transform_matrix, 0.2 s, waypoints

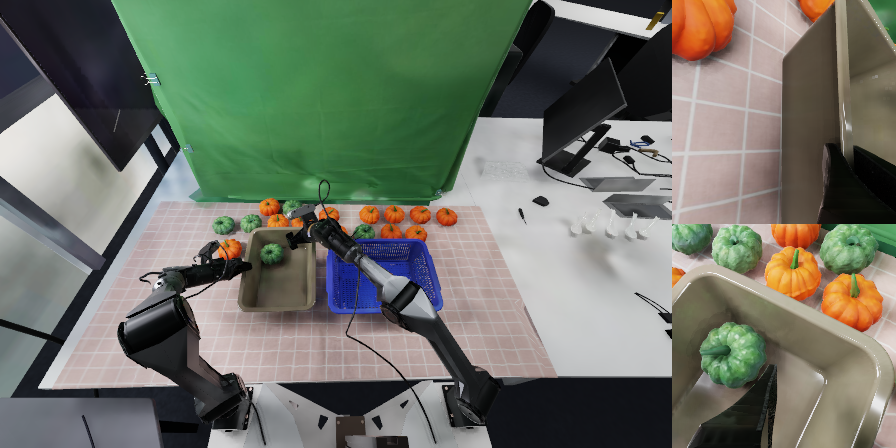R 470 143 120, 52 38 -76, 53 -85 -6, 97. L 361 325 89, 53 -58 -62, 4 -72 69, 11. Camera -68 57 852, 62 -3 -78, -1 -100 3
right matrix: 0.669 0.530 0.521 0.470 0.375 -0.846 0.379 0.143 0.642 -0.058 -0.765 0.120; gripper: 0.097
left matrix: 0.846 0.036 0.531 0.361 0.391 -0.718 -0.575 0.325 0.361 0.695 -0.622 0.089; gripper: 0.011

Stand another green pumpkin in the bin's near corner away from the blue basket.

right matrix: 0.710 0.481 0.515 0.488 0.348 -0.874 0.338 0.086 0.613 -0.061 -0.788 0.126; gripper: 0.098
left matrix: 0.845 0.039 0.534 0.361 0.392 -0.723 -0.569 0.325 0.364 0.690 -0.626 0.089; gripper: 0.005
